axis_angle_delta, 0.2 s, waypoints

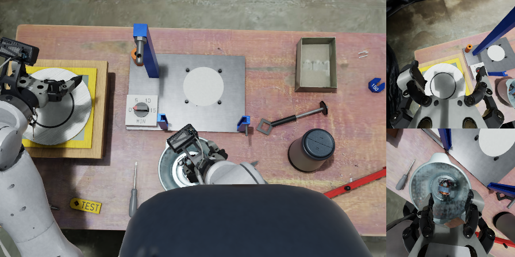R 274 10 124, 33 30 -89, 63 -78 -3, 78. L 459 349 267, 78 -20 -59, -26 -97 -1, 121. Camera 188 23 1067, 17 0 -98, 3 -100 0

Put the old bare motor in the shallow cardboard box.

right position: -0.9 0.9 -1.7; rotation: -0.21 0.82 -0.54 1.9; gripper: 7.8
